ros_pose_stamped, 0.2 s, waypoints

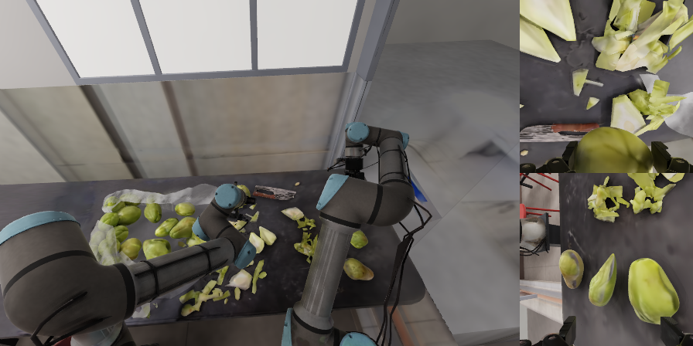R 574 -519 165, -68 4 -73, 73 -5 -69, 87. L 580 -6 182, 58 -9 -81, 25 97 7, 78. Camera -44 -50 974, 70 -5 -71, -8 -100 -1
right_pose: {position: {x: 0.5736, y: -0.5195, z: 0.1654}, orientation: {x: -0.678, y: -0.636, z: 0.253, w: 0.268}}
right_gripper: {position: 0.0872}
left_pose: {position: {x: 0.5795, y: -0.0056, z: 0.1817}, orientation: {x: 0.129, y: 0.942, z: -0.004, w: 0.309}}
left_gripper: {position: 0.0780}

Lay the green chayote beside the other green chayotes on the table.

right_pose: {position: {x: 0.5737, y: -0.5197, z: 0.1652}, orientation: {x: -0.678, y: -0.636, z: 0.252, w: 0.268}}
right_gripper: {position: 0.0876}
left_pose: {position: {x: 0.5533, y: -0.1220, z: 0.1931}, orientation: {x: 0.285, y: 0.911, z: -0.030, w: 0.295}}
left_gripper: {position: 0.0380}
